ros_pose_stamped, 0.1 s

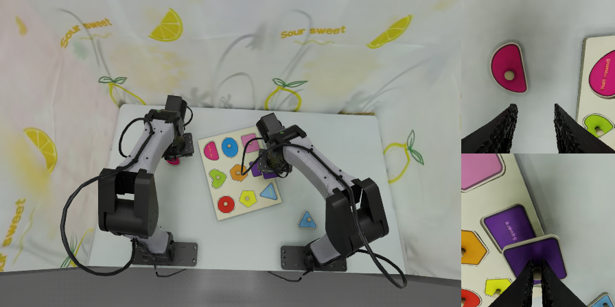R 273 -97 60, 2 0 -100, -7 -100 0, 9. L 310 203 66, 3 -1 -100, 20 -98 1, 41. Camera -5 42 910, 36 -1 -93, 3 -100 2
right_pose: {position: {x: 0.2729, y: -0.0967, z: 0.0598}, orientation: {x: -0.999, y: 0.033, z: -0.012, w: 0.000}}
right_gripper: {position: 0.0095}
left_pose: {position: {x: 0.3099, y: 0.2029, z: 0.0661}, orientation: {x: 0.995, y: 0.100, z: 0.015, w: 0.005}}
left_gripper: {position: 0.0405}

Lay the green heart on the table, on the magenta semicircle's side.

right_pose: {position: {x: 0.2479, y: -0.1344, z: 0.0701}, orientation: {x: -0.998, y: 0.067, z: -0.007, w: 0.004}}
right_gripper: {position: 0.0000}
left_pose: {position: {x: 0.2868, y: 0.1683, z: 0.0675}, orientation: {x: 0.995, y: 0.097, z: 0.000, w: 0.004}}
left_gripper: {position: 0.0412}
